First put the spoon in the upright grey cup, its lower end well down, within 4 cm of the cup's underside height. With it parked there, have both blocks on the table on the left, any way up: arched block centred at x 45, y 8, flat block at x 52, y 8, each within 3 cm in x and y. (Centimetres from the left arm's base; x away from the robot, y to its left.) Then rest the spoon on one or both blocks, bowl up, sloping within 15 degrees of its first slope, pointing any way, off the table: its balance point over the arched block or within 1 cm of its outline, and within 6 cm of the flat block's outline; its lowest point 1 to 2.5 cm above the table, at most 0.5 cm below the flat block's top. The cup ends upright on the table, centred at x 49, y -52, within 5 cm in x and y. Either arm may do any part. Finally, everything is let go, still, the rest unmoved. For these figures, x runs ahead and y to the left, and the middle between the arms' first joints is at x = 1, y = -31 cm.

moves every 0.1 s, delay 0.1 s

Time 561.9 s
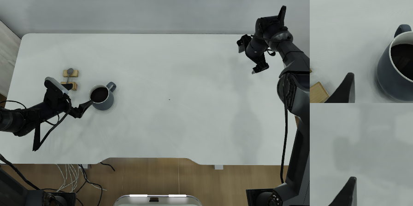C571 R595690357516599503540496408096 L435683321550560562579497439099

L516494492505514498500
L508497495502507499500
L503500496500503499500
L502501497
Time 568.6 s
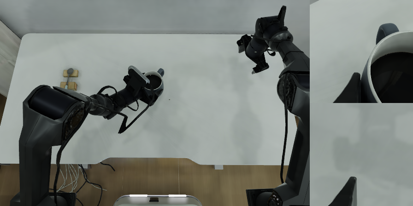C571 R595690357516599503540496408096 L503689335559554560572499430089

L564495517501496500490
L565493517501496500490
L565490517501496500490
L566488517501497499490
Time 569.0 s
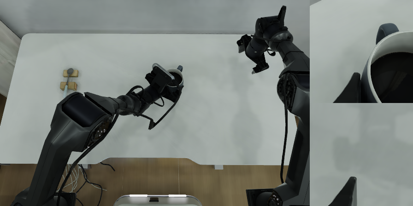C571 R595690357516599503540496408096 L522691339556555563575499434089

L563487515502497499490
L559486514502498499490
L551486512502498499490
L544486510
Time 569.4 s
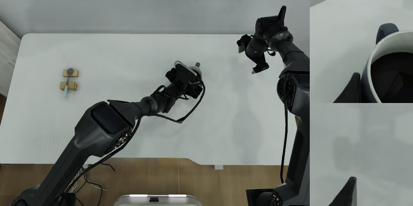C571 R595690357516599503540496408096 L540693343552555565578500437089

L538485508
L534484506502501499490
L532483505
L532482503502503498490
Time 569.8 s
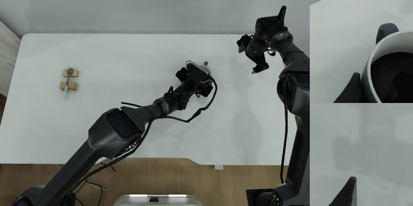C571 R595690357516599503540496408096 L549696346549556567580500440089

L532482501501504498490
L532482499501505497490
L532482497501507497490
L532485495502508496490
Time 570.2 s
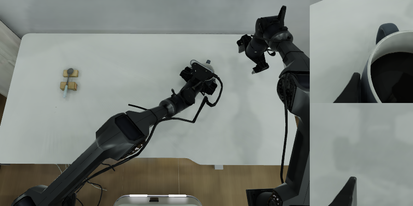C571 R595690357516599503540496408096 L552698349545556569583501444089

L530489494502509496490
L528493492501510496490
L526496490501510496490
L525499488501511496490
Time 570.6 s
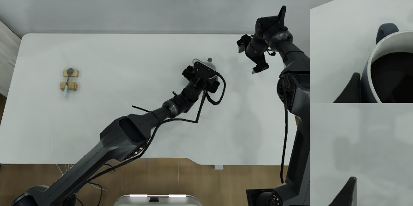C571 R595690357516599503540496408096 L554698351544554572585502447089

L525498487500512497490
L524498486500512497490
L524497486500513498490
L523498486500513498490
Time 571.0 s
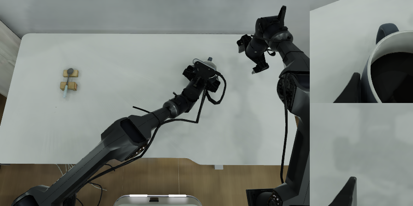C571 R595690357516599503540496408096 L555698351543553572585501448089

L524498485500513498490
L524498485500513498490
L522498486500512497490
L520498486499511497490
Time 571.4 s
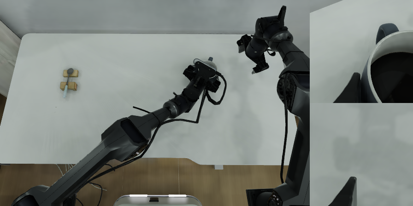C571 R595690357516599503540496408096 L555698352544553573585502447089

L518499487498509497490
L515499488497507497490
L513499490498505497490
L509499492498503498490
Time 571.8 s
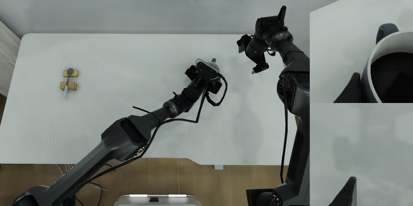C571 R595690357516599503540496408096 L558698350549552570581502441089

L506499494
L504499496
L502499498
hold
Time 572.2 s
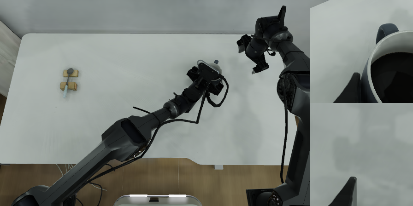C571 R595690357516599503540496408096 L560698349551553568580500440089

hold
hold
L500499500500500500514
L500498500500500500512
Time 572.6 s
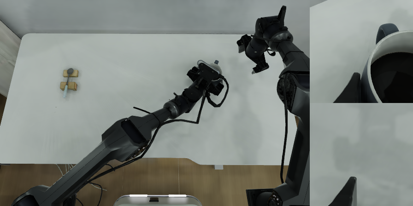C571 R595690357516599503540496408096 L560698348551553568580500440089

L498493498500500500510
L490500496
L482507492497498503500
L477510490497498504500
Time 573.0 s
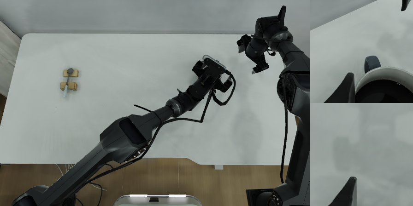C571 R595690357516599503540496408096 L564686347555548568578498438099

L473504488497497505500
L471495487497497504500
L471494489499497504500
L472496493499496504500
